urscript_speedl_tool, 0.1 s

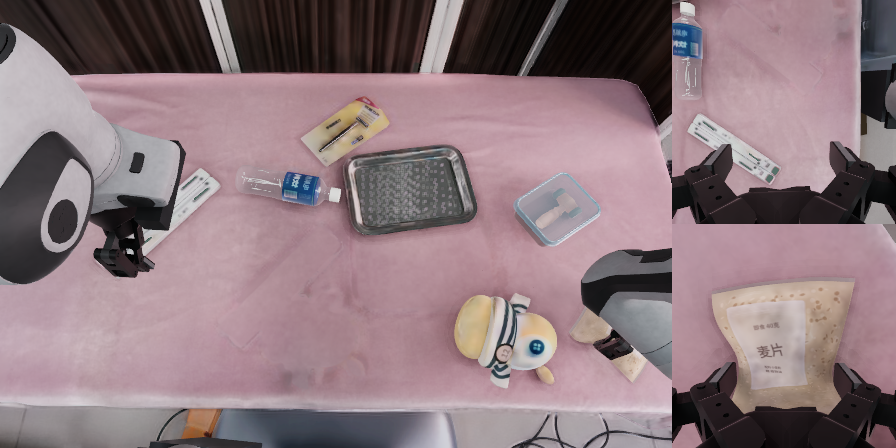R 489 850 161, 0 100 1, -70 0 -71, 85. L -248 555 233, 1 100 2, -7 2 -100, 85. Camera 868, -1 92 40, 100 2 0

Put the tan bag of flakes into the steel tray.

speedl(in_tool([-0.001, 0.003, 0.017, 0.00, 0.00, 0.00]), a=5) # right
rq_move(0) # right
speedl(in_tool([0.000, 0.000, 0.000, 0.00, 0.00, 0.00]), a=5) # left
rq_move(0) # left
